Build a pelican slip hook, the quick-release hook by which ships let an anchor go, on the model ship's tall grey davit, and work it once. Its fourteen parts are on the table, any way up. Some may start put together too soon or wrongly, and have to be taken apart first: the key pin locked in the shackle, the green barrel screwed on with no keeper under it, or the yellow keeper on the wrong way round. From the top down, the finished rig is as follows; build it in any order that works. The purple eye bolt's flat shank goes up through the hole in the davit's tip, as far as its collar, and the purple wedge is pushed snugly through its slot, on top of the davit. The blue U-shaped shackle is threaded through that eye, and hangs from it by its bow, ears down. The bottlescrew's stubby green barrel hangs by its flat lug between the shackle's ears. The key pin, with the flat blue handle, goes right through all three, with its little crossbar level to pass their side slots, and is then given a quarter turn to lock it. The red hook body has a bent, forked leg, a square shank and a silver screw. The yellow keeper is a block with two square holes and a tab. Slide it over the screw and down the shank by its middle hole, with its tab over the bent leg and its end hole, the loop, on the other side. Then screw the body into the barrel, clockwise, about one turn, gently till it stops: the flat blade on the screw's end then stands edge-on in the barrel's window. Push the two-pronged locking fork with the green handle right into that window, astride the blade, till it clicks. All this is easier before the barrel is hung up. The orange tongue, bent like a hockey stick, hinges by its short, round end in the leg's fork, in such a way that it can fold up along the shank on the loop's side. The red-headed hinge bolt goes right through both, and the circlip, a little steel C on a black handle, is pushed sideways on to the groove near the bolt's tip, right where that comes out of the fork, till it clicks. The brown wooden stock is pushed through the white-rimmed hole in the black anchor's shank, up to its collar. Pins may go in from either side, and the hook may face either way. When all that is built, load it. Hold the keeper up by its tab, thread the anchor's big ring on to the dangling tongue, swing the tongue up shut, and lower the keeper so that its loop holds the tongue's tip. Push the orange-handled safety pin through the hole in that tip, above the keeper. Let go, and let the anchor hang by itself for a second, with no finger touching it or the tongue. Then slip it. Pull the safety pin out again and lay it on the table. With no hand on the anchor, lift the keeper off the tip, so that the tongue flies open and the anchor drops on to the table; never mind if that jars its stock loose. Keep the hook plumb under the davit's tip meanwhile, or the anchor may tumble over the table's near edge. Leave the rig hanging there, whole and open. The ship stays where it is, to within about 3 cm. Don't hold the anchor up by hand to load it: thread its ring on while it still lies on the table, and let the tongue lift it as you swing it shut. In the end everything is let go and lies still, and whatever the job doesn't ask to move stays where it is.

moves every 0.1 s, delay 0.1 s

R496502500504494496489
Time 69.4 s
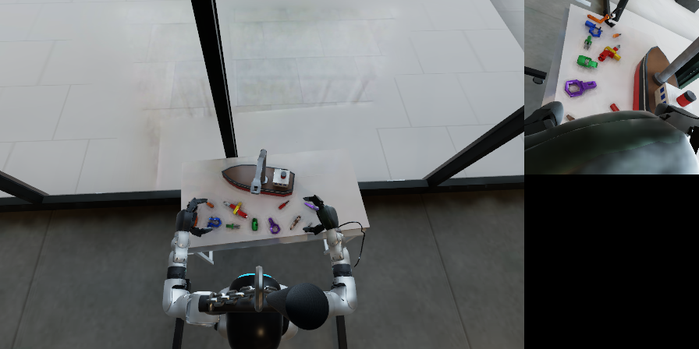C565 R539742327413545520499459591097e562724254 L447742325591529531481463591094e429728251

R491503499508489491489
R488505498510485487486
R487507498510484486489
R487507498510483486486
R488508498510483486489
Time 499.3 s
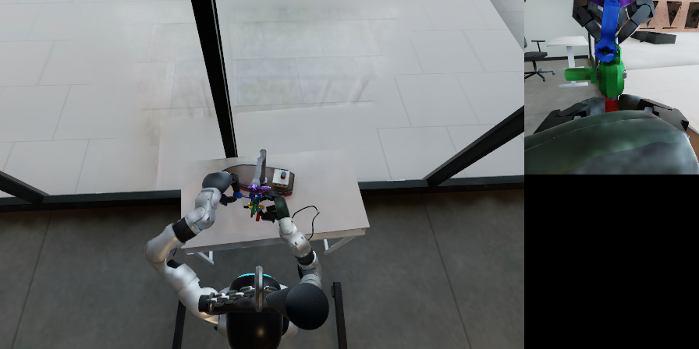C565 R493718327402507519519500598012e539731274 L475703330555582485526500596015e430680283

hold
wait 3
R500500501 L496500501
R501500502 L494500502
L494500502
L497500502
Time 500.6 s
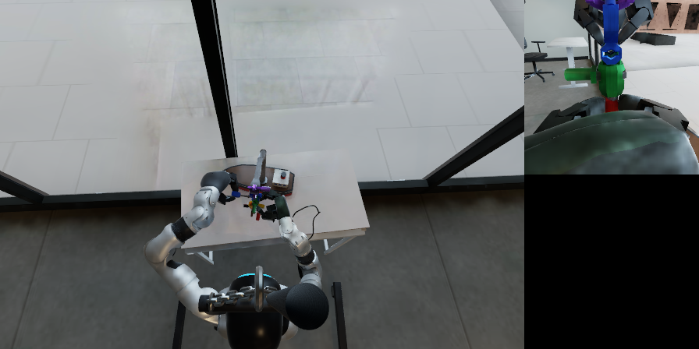C565 R493718328402506519519500598012e539731275 L474703331555582485526500597015e430680283

L501500500500499501490
L502500499
L503500499500498501490
L503499498
L504499498500498501490
L504498498
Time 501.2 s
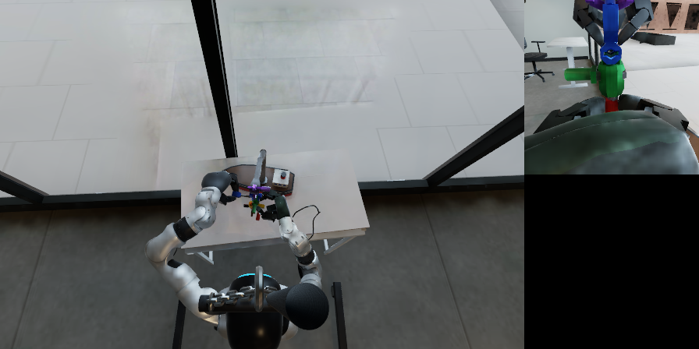C565 R493718328402506519519500598012e539731275 L475703331554583486524501597015e431680284

L505499498
L505499498
L506499498
L507499498
L508499498
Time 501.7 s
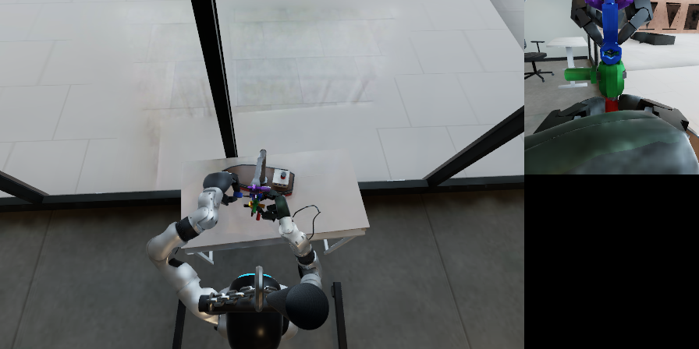C565 R493718328402507520520499598012e539731275 L476703330553584487522502598015e431679284

L508499498
L500500500500500500490
L500500500
L502500499
L502501499
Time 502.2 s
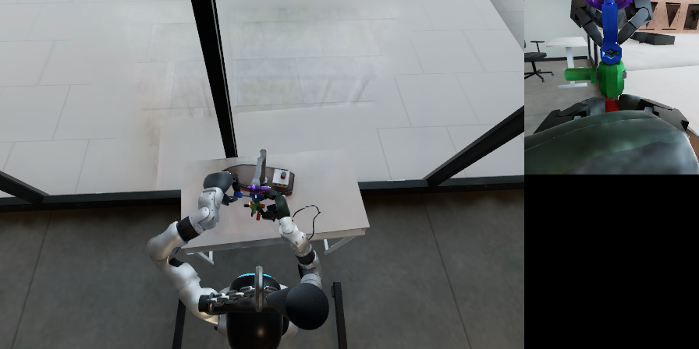C565 R493718328402507520520499598012e539731275 L476703330554584488520501598015e432679285

L503501499
L501500499
L500499498500503501490
L501499498500504501490
L501498499500504501490
L501499499
L501499499
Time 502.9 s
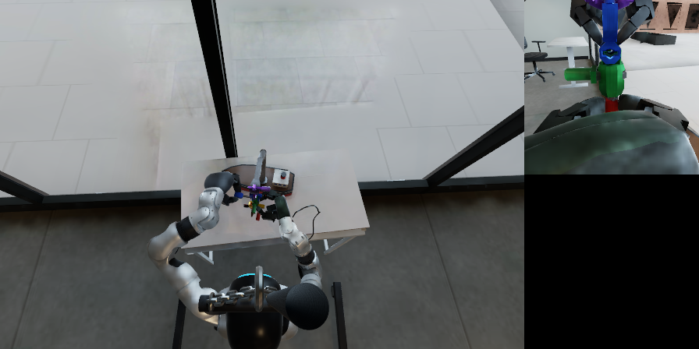C565 R493718328402507519519500598012e539731275 L477703330552584485525502597015e432679285

L502499499
L503499499
L503499499
hold
hold
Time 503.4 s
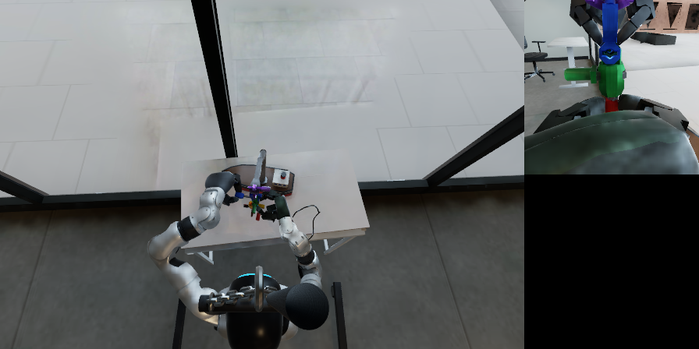C565 R493718328402507519519500598012e539731275 L477703330552584485524502597015e432679285

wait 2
L502499499504500499490
L503498500508500499490
L504498499507500499490
L503499499503500499490
L503499499498500500490
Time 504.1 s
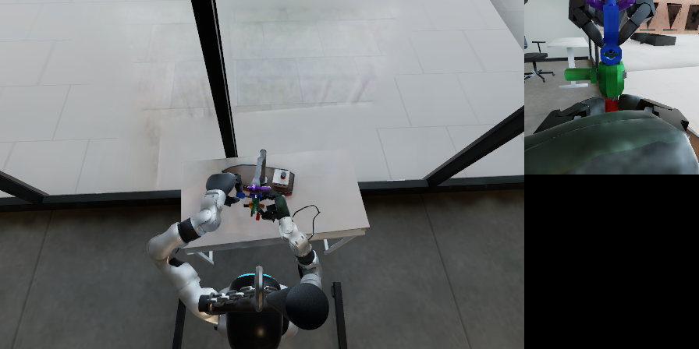C565 R493718328402506519519499598012e539731275 L478702330552585491524496597015e432679285

L504500500494500500490
L503501500492500501490
L502501500491500501490
L501501500494499501490
L502500500
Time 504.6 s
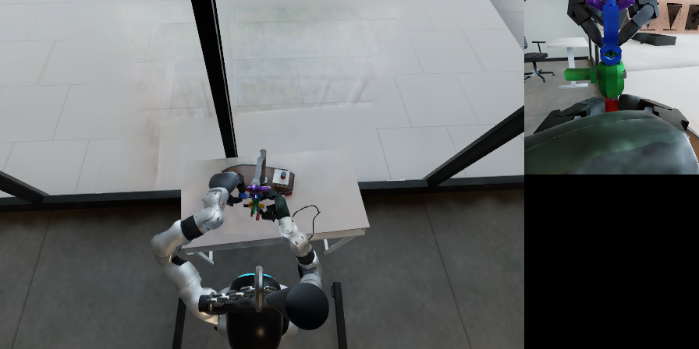C565 R493718328402506519519499598012e539731275 L480702329552584484525504597015e434678286

L502500500502500500490
L502500500505500499490
L502500500508500499490
L502500499508500498490
L503500499506500499490
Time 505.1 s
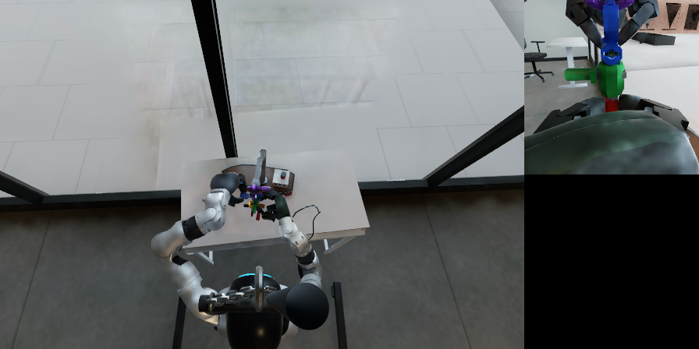C565 R493718328402506519519499598012e539731275 L481702329552584488524499597015e435679287

L503500499
L504500499498500500490
L505500499494501500490
L505501499492501501490
L506501499491501501490
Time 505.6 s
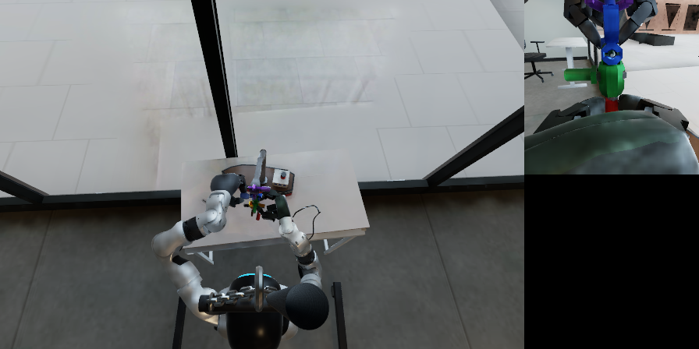C565 R493718328402506520520499598012e539731275 L481702329552584488522501598015e435679287

L507501499495502501490
L500500500500500500490
L500500500500500500490
hold
hold
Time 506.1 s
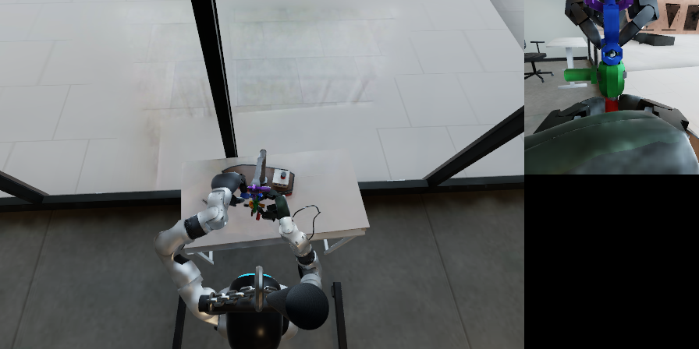C565 R493718328402506520520499598012e539731275 L482702329552584485521505598015e436678287

hold
L502500500
R499499500 L502500499501501500490
L501499498503501499490
L502499497508501499490
L503499497510501498490
